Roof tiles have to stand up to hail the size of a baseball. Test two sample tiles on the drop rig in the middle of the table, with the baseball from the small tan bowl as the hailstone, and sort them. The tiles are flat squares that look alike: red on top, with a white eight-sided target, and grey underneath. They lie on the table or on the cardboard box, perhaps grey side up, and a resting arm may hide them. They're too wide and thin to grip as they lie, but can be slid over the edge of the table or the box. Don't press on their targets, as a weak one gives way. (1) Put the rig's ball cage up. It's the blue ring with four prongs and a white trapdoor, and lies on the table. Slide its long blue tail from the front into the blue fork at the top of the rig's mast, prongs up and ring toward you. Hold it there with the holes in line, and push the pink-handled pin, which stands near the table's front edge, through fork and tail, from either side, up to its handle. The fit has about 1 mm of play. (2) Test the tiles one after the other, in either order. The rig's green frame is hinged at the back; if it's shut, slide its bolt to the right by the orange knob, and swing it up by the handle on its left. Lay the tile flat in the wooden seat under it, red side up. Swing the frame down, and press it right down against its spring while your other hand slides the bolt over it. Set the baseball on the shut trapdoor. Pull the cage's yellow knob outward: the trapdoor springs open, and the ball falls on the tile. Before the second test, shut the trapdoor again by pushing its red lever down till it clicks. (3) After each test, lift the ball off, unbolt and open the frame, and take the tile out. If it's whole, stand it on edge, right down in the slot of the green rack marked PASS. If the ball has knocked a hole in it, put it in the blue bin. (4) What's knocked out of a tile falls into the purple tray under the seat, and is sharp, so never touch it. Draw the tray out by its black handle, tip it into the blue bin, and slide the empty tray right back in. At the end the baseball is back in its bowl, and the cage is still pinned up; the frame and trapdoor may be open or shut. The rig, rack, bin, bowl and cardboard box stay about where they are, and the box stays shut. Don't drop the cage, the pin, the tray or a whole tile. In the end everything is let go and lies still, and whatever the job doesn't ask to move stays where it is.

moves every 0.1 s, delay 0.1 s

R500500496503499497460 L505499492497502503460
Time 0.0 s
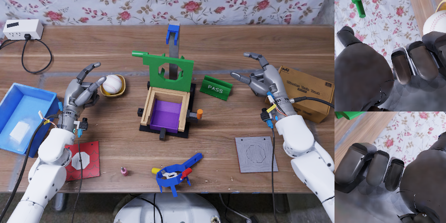C562 R555668375414519548449476418095e602646230 L447674373589486543468548582095e410653231

R499500493506498493460 L511498483495504505460
R499503489507497490470 L517495474493506507460
R499504487508496489489 L521495469491507508468
R500504488507497490495 L518494473493507507480
R501504489507497490500 L520494474493506507500
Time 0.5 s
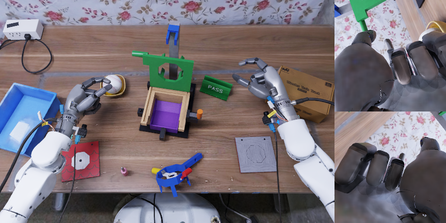C562 R555667370415525547450493413041e604645229 L453674363593500537469554578020e401649223

R500503488508497490500 L522496472491506508500
R500503489507497491500 L523495473492506507500
R499504489507497490500 L523496474492506508500
R500503488508497489500 L525499473492506508500
R500503489507497490500 L525497474493506508500
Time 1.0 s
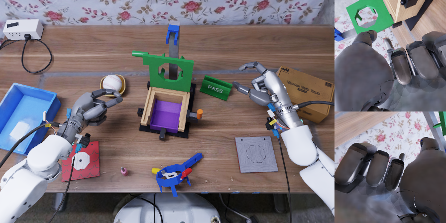C562 R554667365418533546456514411041e606643228 L463673350595517527468562572018e392642218

R500503488507497490500 L525499474493506508500
R500502488508497490500 L526500473493506510500
R500503489507497490500 L525500475494506509500
R500504489507497490500 L526501474494507509500
R499502487508496489500 L525504473494508510500
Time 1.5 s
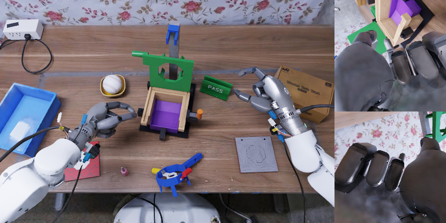C562 R554668360422541547465533413041e608641227 L474675338593535514465566567018e388637220

R499502489507497490500 L522502477496507509500
R500502489508497490500 L521503477496508509500
R499501487509496489500 L522505473495509510500
R501501490507497491500 L519503478496508508500
R501501490507497490500 L519503477496509507500
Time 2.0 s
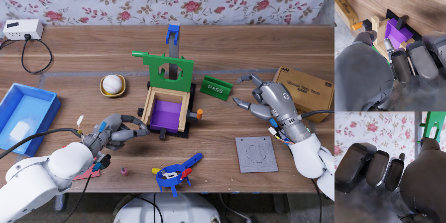C562 R553668354427548549478551417041e610639227 L484678325586551498463566565018e388636227

R499501488509496488500 L520506473495511508500
R499500490508497491500 L518505477496510506500
R500499489508497490500 L516504477496512504500
R499500486510496487500 L515507472494514505500e495483522
R500500490507497491500 L511505479495510504500e495485518
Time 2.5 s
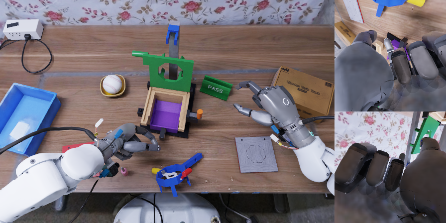C562 R552669348433553552493565425041e613636226 L492681313578559479467567566018e389634235

R499501490507497491500 L510505480496512502500
R499501487510496487500 L512507474494515500500
R499500484512495485500 L512511470492517500500
R499500484512495485500 L510512473493518499500
R498501483512495485500 L505508485496511499500
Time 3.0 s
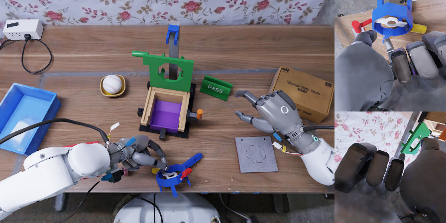C562 R551669342442557558513577437041e617631223 L498685300569556454483574565018e387627242

R498501483511495485500 L500504495498503500500
R498501483511495485500
R498501483512495485500e504494488
R498501482512495485500e503496486
R499500483512496486500
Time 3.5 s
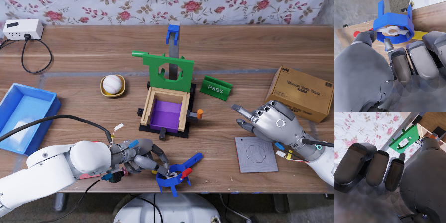C562 R550669334452559565540581457041e620625219 L499686298566555448488576564018e387625244

R498500483512495486500
R498502482511495485500
R498502482511495485500
R498501482511495485500e502495484
R498502481511494485500e501498482
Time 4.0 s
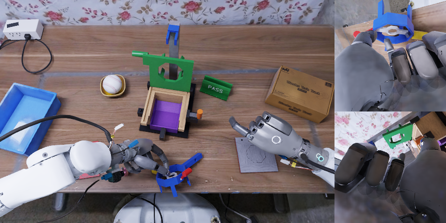C562 R549670326462555574564574478041e623619214 L499686298566555448488576564018e387625244

R499499483512495486500
R499499483512496486500
R498501482511495486500
R499502481511495485500
R499501481511495485500e501494481
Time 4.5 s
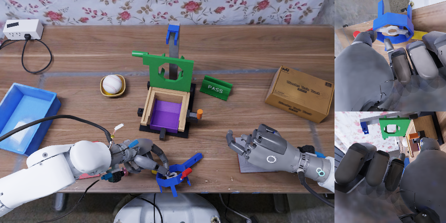C562 R549670318468548582582557498041e624616206 L499686298566555448488576564018e387625244

R498500480511495485500e500495479
R499499482512496486500
R500498484511496487500
R500500485508497489500
R500500488507497491500
